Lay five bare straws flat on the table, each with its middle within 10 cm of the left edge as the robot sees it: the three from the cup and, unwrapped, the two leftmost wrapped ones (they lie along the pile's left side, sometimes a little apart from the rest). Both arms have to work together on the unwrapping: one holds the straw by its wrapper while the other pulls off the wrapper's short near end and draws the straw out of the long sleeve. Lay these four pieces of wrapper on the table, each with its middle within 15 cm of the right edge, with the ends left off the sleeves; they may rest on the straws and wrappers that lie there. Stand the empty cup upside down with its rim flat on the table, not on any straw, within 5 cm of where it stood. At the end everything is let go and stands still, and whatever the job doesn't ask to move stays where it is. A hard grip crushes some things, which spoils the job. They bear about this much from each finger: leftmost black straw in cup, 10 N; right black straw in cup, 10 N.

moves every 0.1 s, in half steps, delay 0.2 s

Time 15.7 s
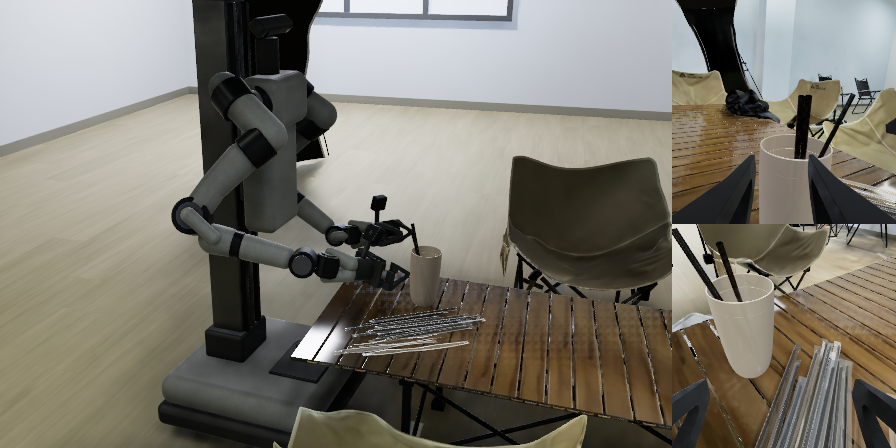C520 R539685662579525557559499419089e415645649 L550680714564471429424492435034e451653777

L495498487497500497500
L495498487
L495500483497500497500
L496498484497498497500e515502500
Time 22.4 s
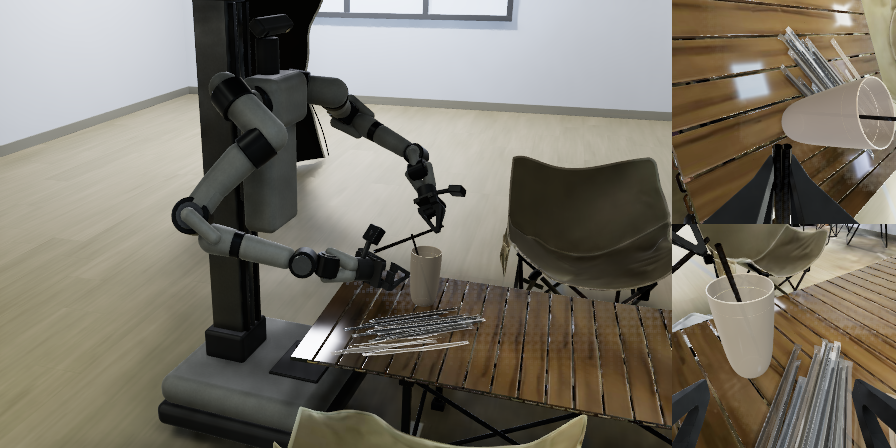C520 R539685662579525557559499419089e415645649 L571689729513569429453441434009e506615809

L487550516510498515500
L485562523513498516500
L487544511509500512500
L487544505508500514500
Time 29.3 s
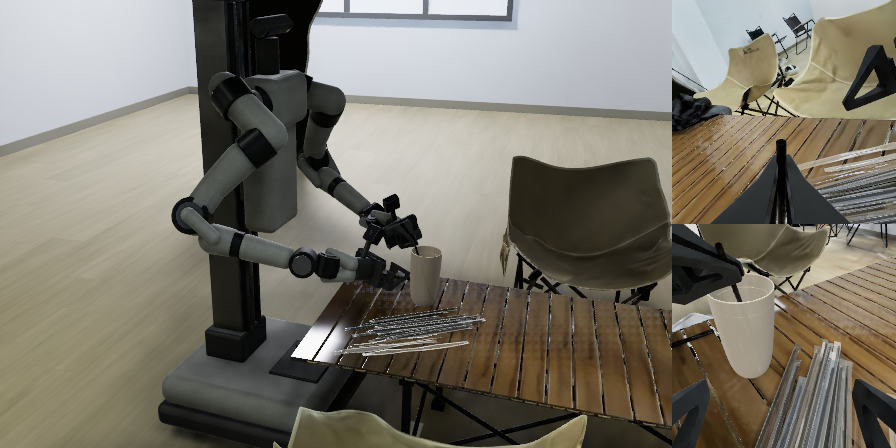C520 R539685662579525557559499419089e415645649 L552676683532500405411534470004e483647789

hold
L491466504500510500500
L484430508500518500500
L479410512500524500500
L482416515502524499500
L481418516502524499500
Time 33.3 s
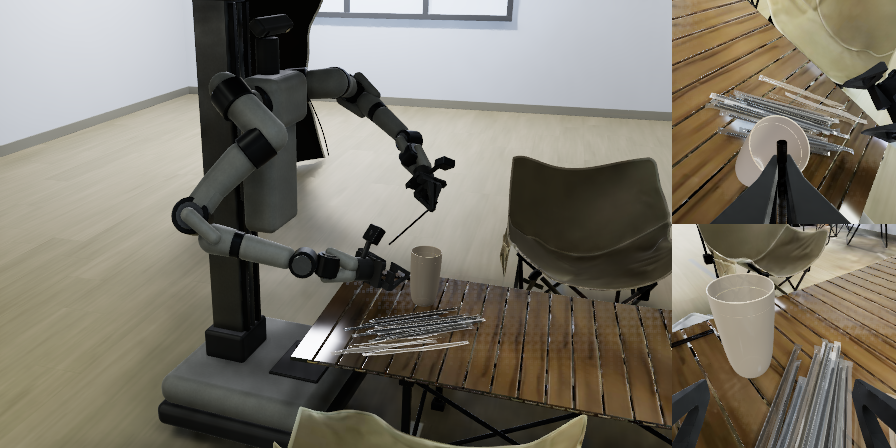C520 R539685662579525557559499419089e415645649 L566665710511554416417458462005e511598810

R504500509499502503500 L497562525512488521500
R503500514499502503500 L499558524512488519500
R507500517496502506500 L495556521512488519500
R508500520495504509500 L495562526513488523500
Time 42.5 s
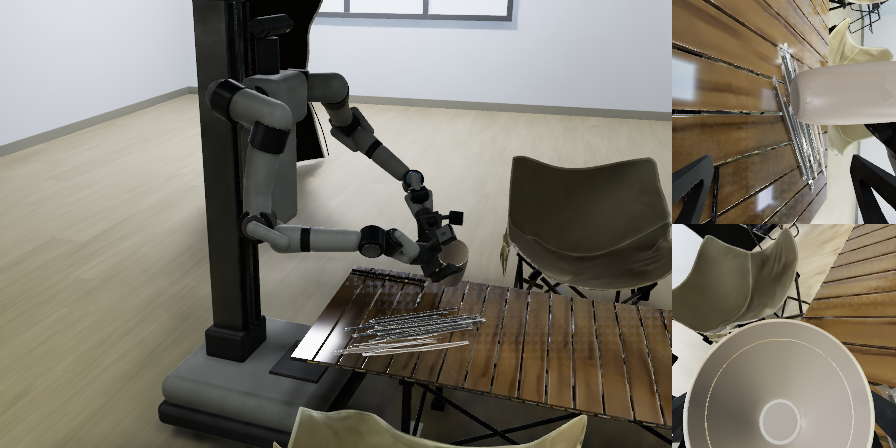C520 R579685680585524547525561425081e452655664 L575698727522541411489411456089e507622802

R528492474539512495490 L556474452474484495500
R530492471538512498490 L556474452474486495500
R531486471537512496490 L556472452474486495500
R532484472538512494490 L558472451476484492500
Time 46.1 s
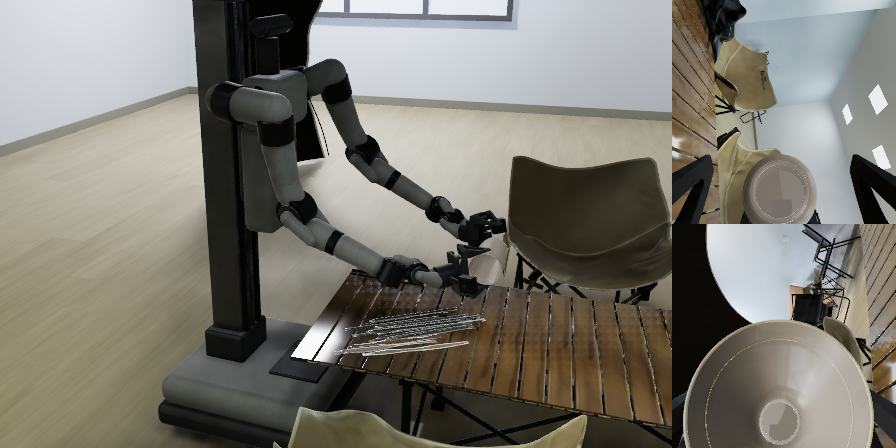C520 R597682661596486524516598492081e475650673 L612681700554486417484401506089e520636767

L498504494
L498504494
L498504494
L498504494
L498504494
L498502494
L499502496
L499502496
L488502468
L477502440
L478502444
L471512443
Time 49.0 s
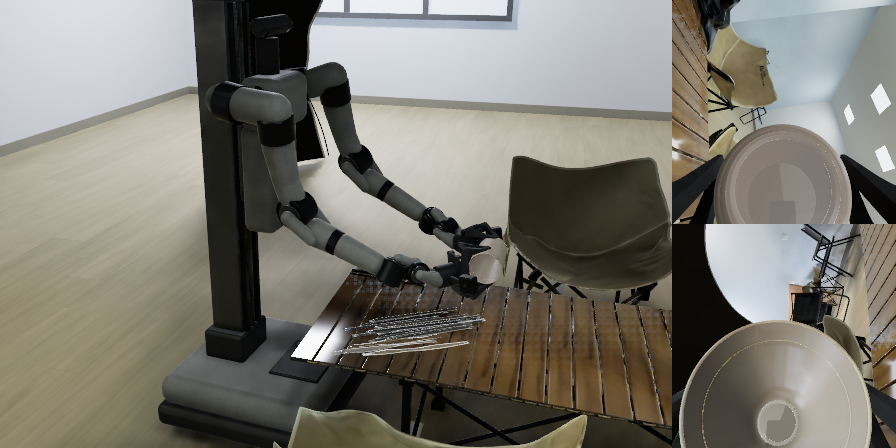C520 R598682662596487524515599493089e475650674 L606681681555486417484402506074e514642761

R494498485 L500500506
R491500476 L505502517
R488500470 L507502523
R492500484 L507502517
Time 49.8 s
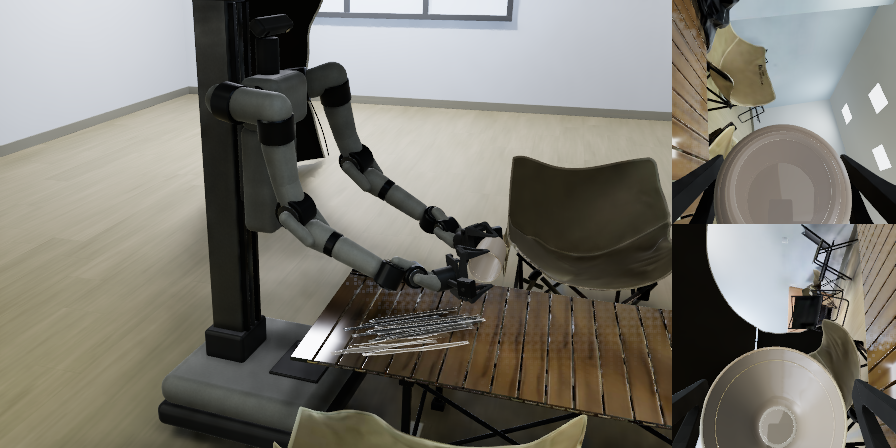C520 R596682657596486524516598493089e475650671 L607681684554485417484402507074e515641762

R495496487 L507500517
R496494491 L505498513
R499494496 L506500509
R497496499 L503498503
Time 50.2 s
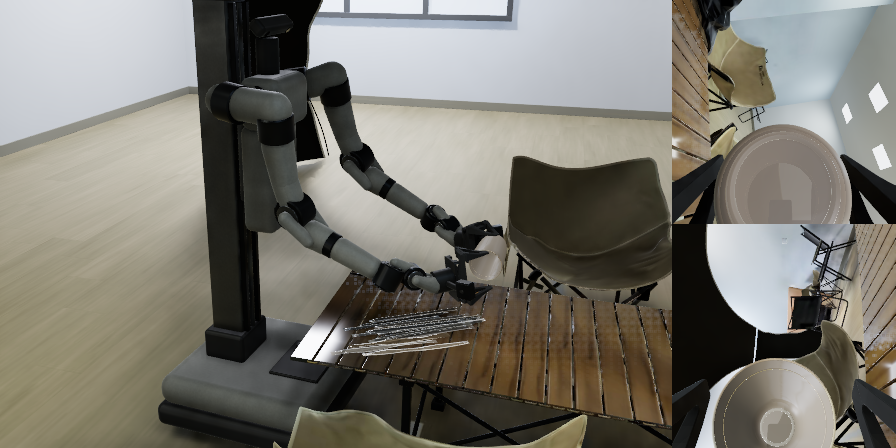C520 R595683655596487524516598492089e474650671 L608682687554486417484402506074e516640763

R499496498
hold
R499494498
hold
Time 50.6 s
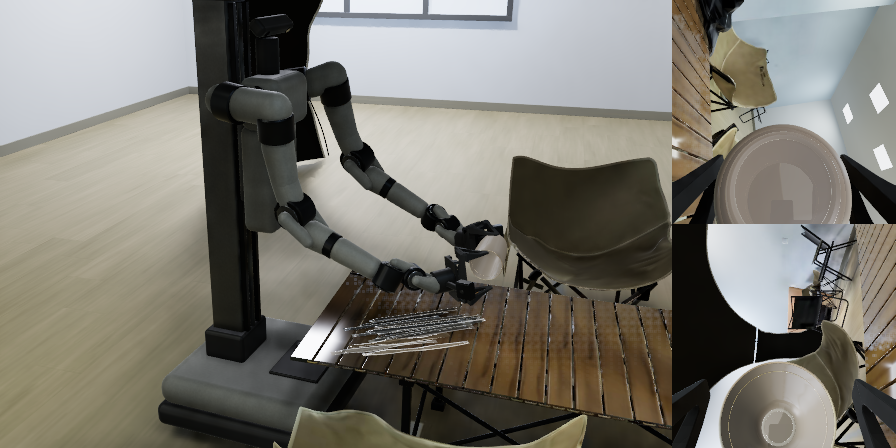C520 R595682655596486524516598492089e474650670 L608682687554486417484401506074e516640763

hold
R493500494487494505460 L481500507512504491500
R491502488473490508460 L460502513523508482500
R493502481463486510460 L450512522532508479500
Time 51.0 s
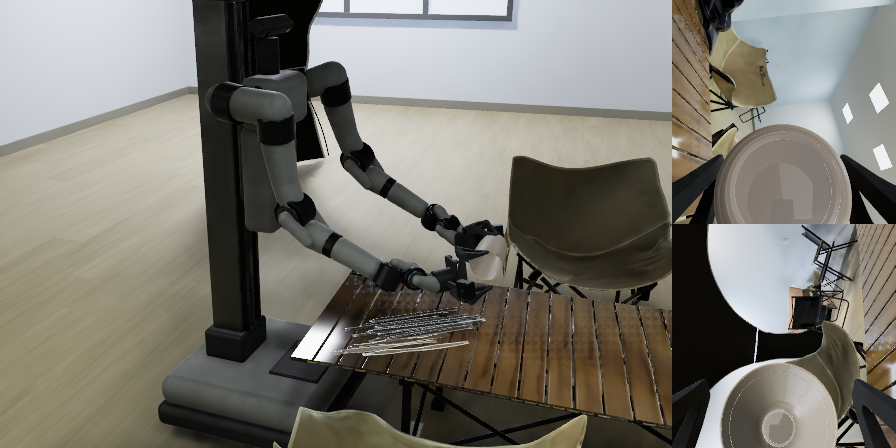C520 R595682654596487525516598491075e474650669 L607680688553485416481402506074e514640766

R496502489465484509468 L442528523536508482500
R495500487464486508484 L442528523534508482500
R492502490462486508495 L446518521533510481500
R490510497463486510500 L449516522532510479500
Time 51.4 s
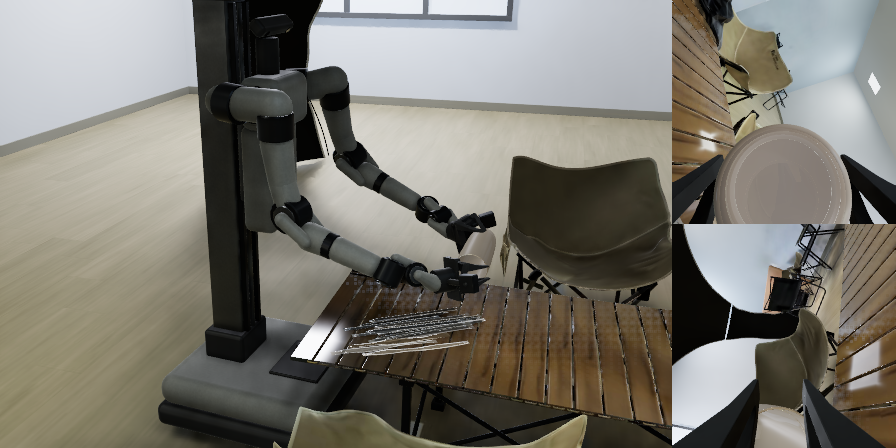C520 R593682650594499535512594469021e472649663 L598680691546496411466407487074e509641777

R490514502463486510500 L449514522532508479500
R488520513463486510500 L449516522532508479500
R488524520463486510500 L445518519532510479500
R486532529463486510500 L449516522532510479500
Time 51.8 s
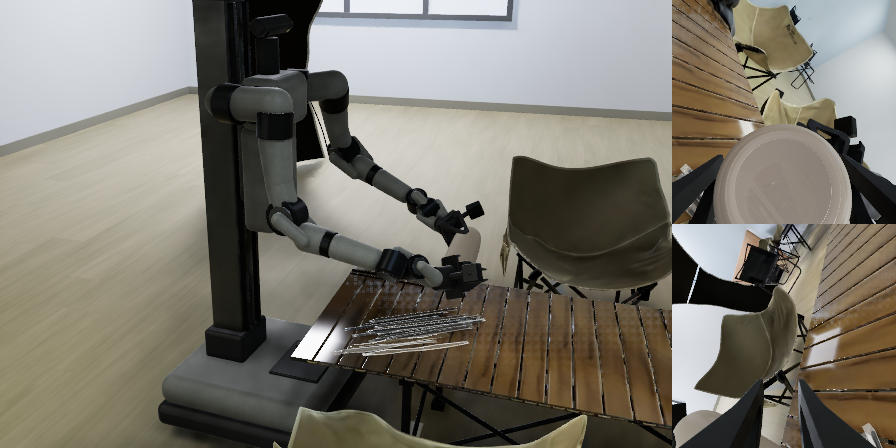C520 R591685651590515542511584447021e470648658 L588680694540508409451418471074e505638787

R485536532463488510500 L449512522532508479500e478482543
R486534536464488508500 L449512522532508479500e477482541
R485536538464488508500 L446516521531508479500
R480542538465488509500 L452514525532508479500
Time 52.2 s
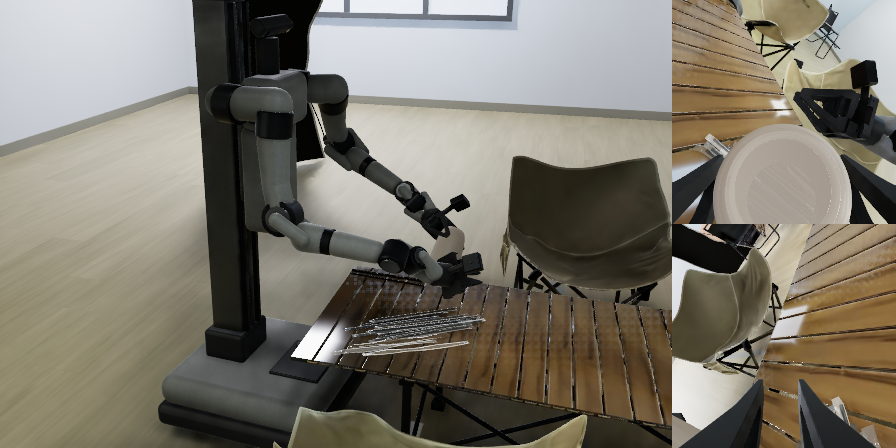C520 R589689656584530545512571431021e468648656 L579682697536520409439432460074e502634795

R480542536465488509500 L451510523532508479500
R483538534464488508500 L450508520530510478500
R484536536464488508500 L448512520530510478500
R487534537464488508500 L449512522531508479500
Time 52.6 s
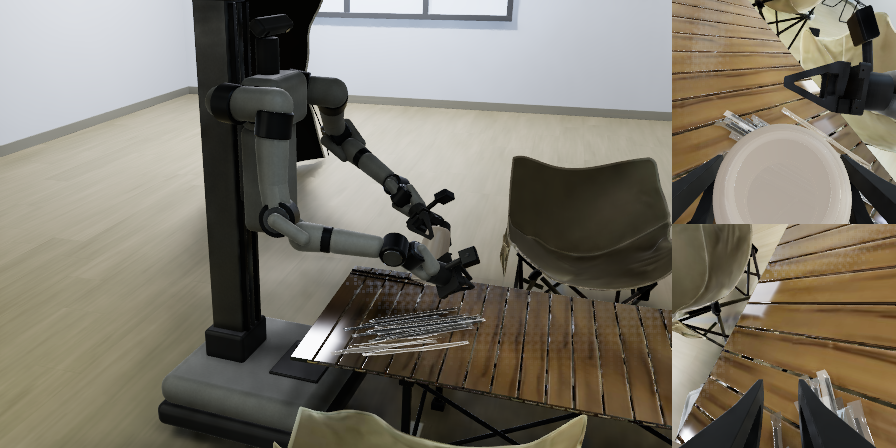C520 R586697664578546543514553417021e466648655 L570683701536534413427452452074e500629802

R486534536464488508500 L450508520531508479500
R486534536464488508500 L457516517530510478500
R487532533464488508500 L465524514530510478500
R486534536465488509500 L474534510531508479500
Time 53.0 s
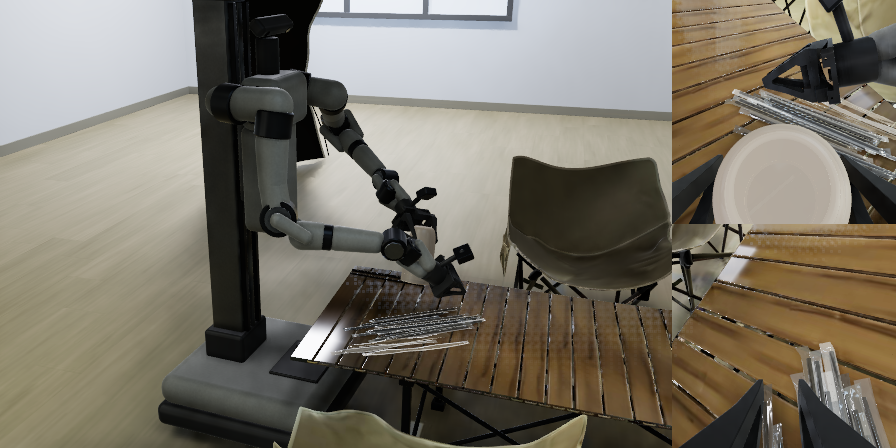C520 R582705672572560536520533408021e466648655 L561684704537545419418475449074e500623807

R485536534467488509500 L480534504529508480500
R494518524479492506500 L489522500516504487500
R496514517483494505500 L498504494504502494500
R497516514482494503500 L503500497502500495500
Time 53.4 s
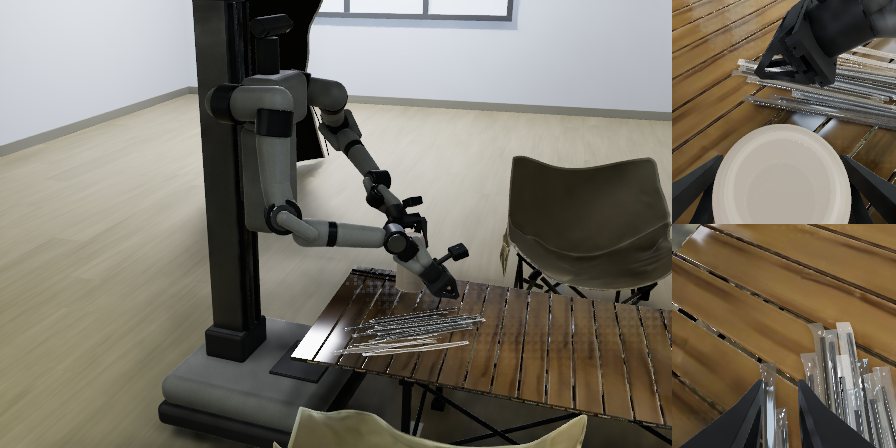C520 R579712680564571528527512405021e468647657 L554692707537558427412496452074e499622808

R494520522483492505500
R494516517486494503500 L502500499502500495500
R500508506492498501500
R501510504
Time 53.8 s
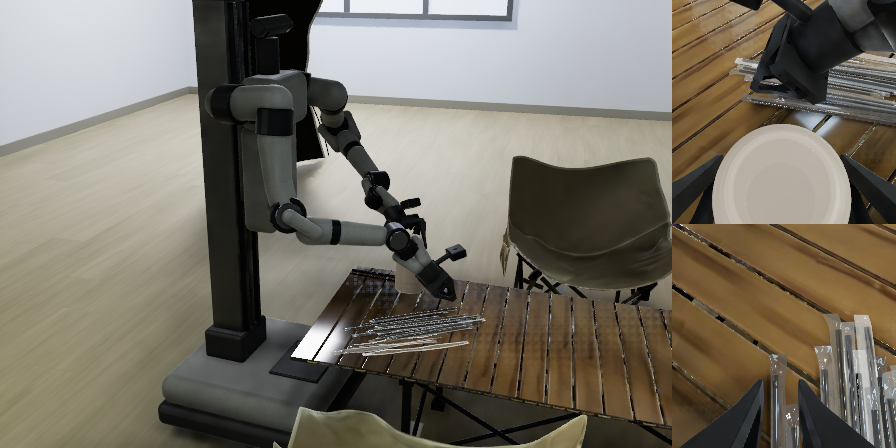C520 R578716682562576522531503405021e470646658 L554692706538558428412499452074e499623807

R501514504496500500500
R501514504
R502512506497498497500
R502506506
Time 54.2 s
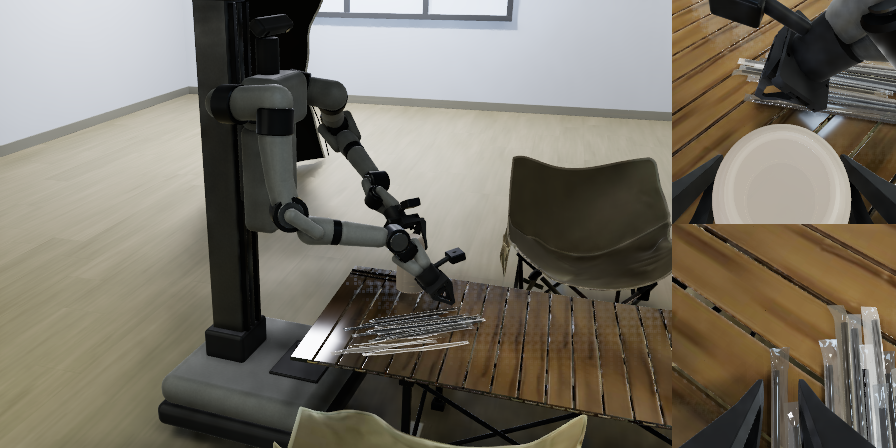C520 R577719682561577520530501405021e471646659 L555692707539558428412500452074e499623807

R500504504
R502498506
R500500506
R500500506
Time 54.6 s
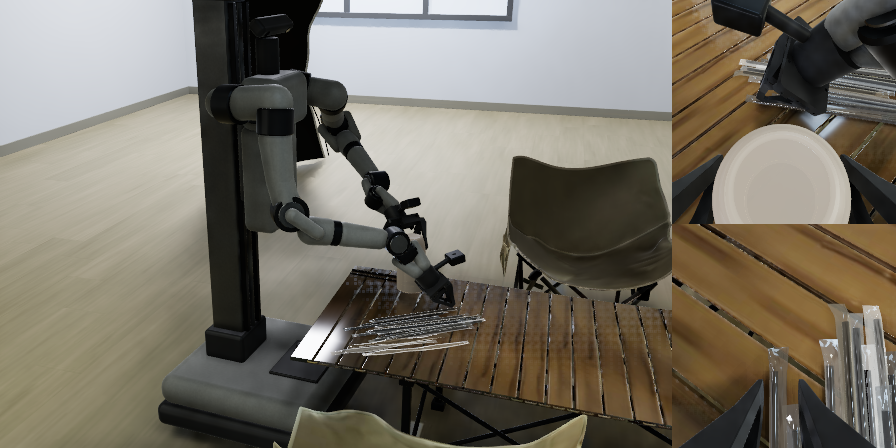C520 R578720682561577520531500405021e472646659 L555691707539557428412500452074e499623807

R500500506
R502498506
R502498506
R500500506
R500500504
R500500504
R501500504
hold
hold
R500498504
R500498504
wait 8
R502506499
R503512501
R503512501
R503512501
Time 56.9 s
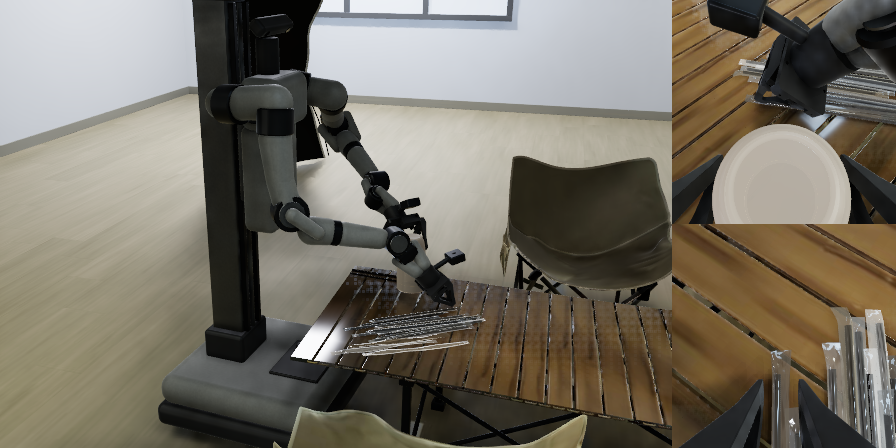C520 R578720683561576520532499405021e472646660 L555691707539557428412500452074e499623807

R505514502
R504512500
R504508499
R503506497
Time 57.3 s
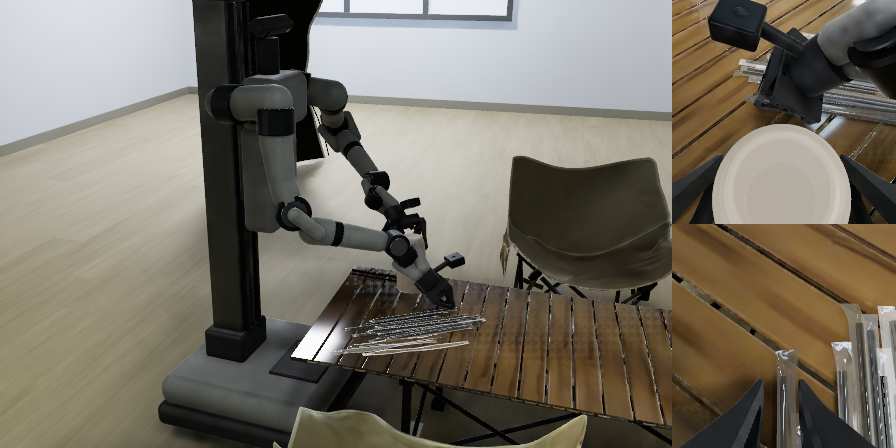C520 R578723684561577520532499405021e473646661 L555691707539557428412500452074e499623807

R501506497
R501504497
R502504499
R501506497
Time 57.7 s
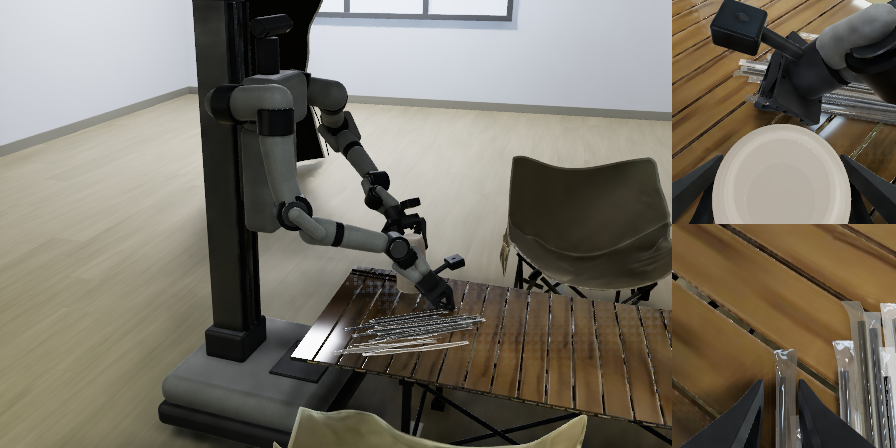C520 R578724684561577519531499405021e474646662 L555691707539557428412500452074e499623807

R501506497
R501506497
R502504499
R501506497
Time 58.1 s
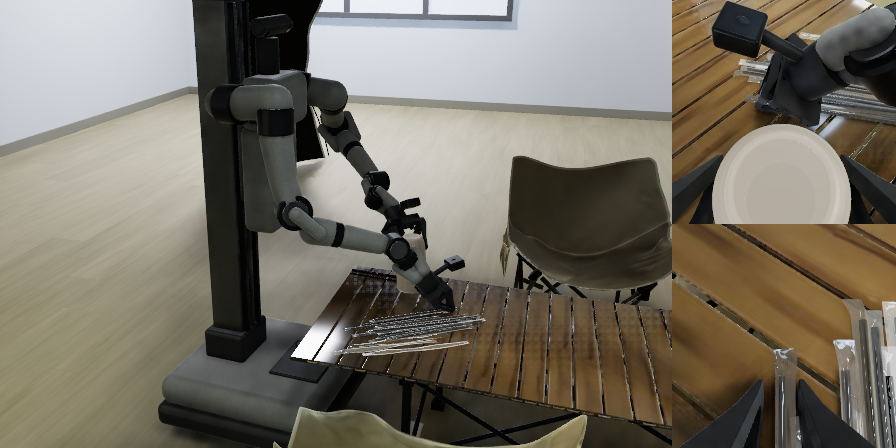C520 R578724684562576519531499405021e474646662 L555691707539557428412500452074e499623807

R500500500
R500500500500500500500
hold
hold
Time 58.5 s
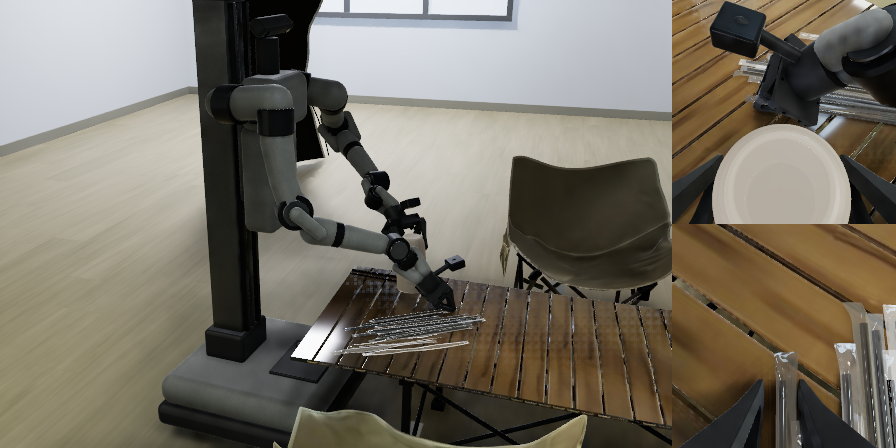C520 R579724684562576519531499405021e474646662 L555691707539557428412500452074e499623807

R499502498501500502479
R499502498500500500479
R499502498500500500492
R497502499501500502494
R499502498501500502494
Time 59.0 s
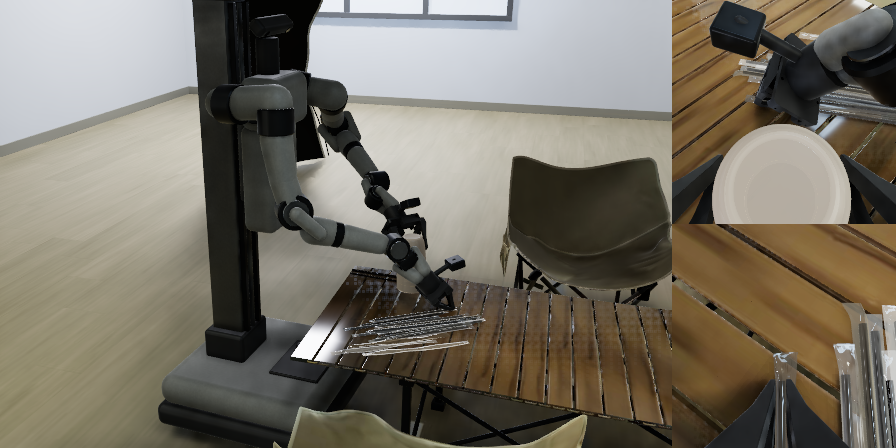C520 R579724684562576519531498405006e474646662 L555691707539557428412500452074e499623807

R500500500502500499494
R499500503
R497498508
R498496511
R497496514
R493482509
R493462505
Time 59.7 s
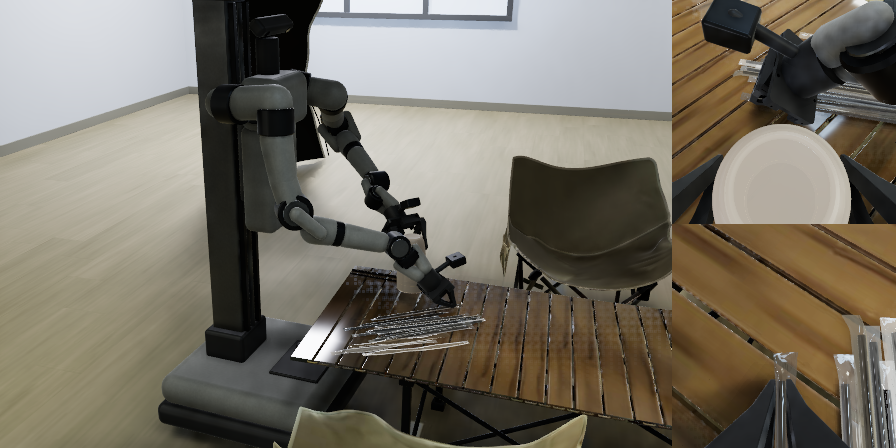C520 R580722685563575520532498405006e474646662 L555691707539557428412500452074e499623807

R496452501
R495454498
R493476498
R495496498
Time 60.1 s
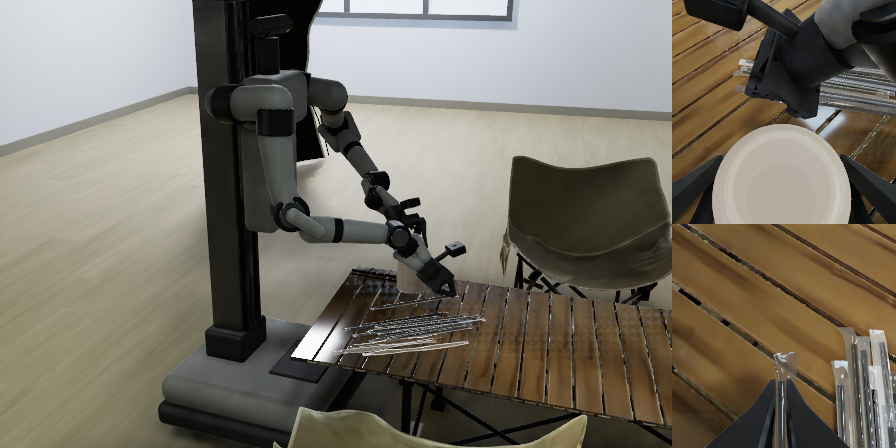C520 R579713686563575520532498405006e472647660 L555691707539557428412500452074e499623807

R493508498
R494508500
R494506500
R494506500
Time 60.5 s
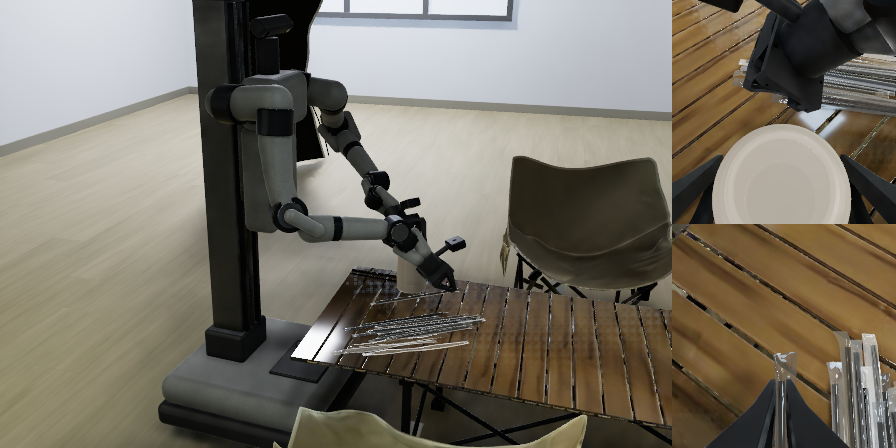C520 R579712686564575520532498405006e471647659 L555691707539557428412500452074e499623807

R494506500
R494508500
R494506500
R496506500
R496506500
R498504501
R498504501
R496504501
R496504501
R496504501
R498504501
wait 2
R496504501
R496502501
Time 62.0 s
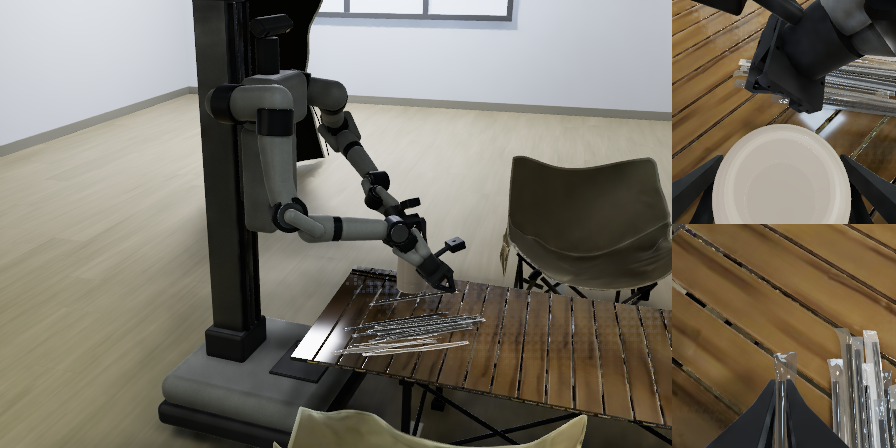C520 R579712686563575520532499405006e470647659 L555691707539557428412500452074e499623807

hold
R493500471508512499494
R486500441515524494494
R485502439511522496494
R481510445512520498494
R485500439517524493494
R494492446513522490494
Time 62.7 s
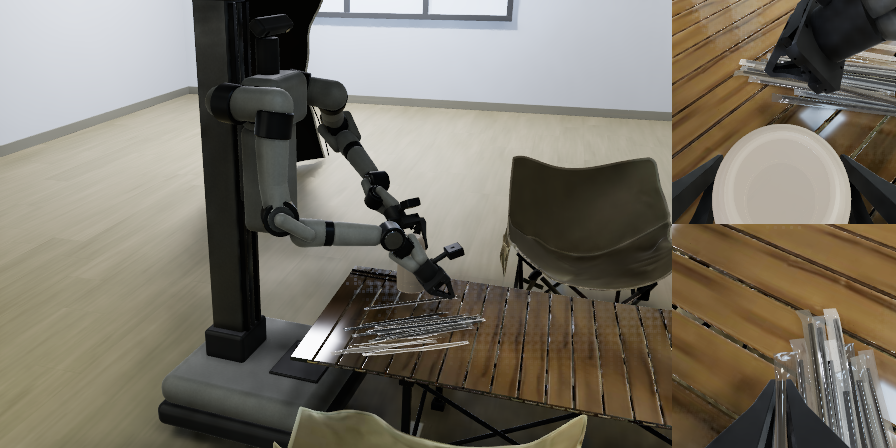C520 R576713676567572518519507402006e464649658 L555691707539557428412500452074e499623807

R485500444512522493494
R482500443519524493494
R487498445513520495494
R486500443512520493494
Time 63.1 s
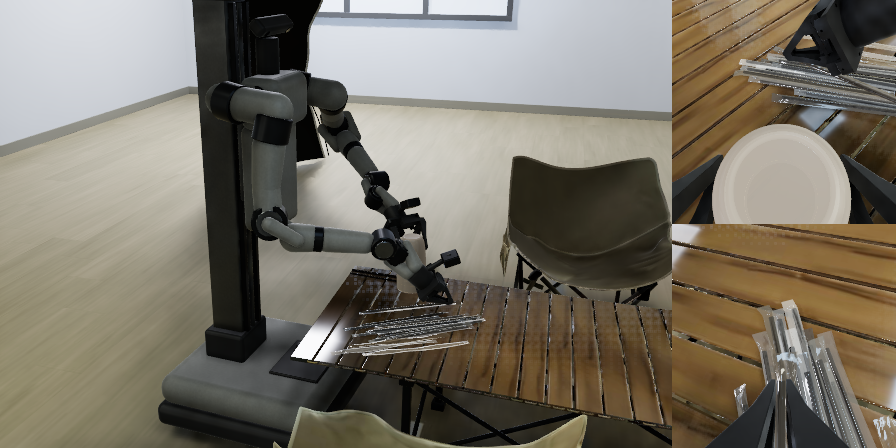C520 R574711664574566514503517402006e458652658 L555691707539557428412500452074e499623807

R488496442518524491494
R488498447514520492494
R489496451514520492494
R489492444518524491494
